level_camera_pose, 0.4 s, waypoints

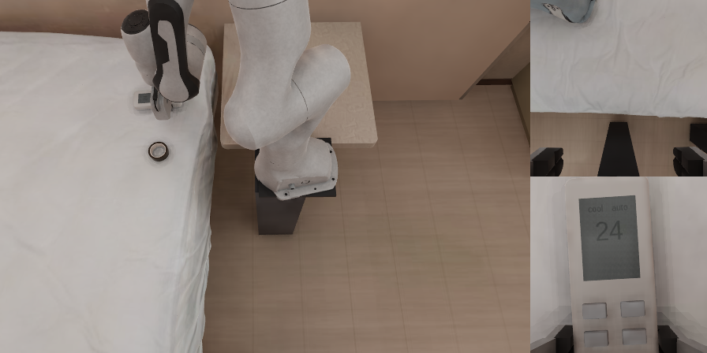R -273 853 573, 0 100 0, -2 0 100, 52. L -268 574 -297, 2 100 0, -4 0 100, 78. Camera 936, 0 93 36, 100 0 0
R432713393500600500498500600052 L433644176502600500496500600078

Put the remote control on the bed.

R432713393500600499499501600049
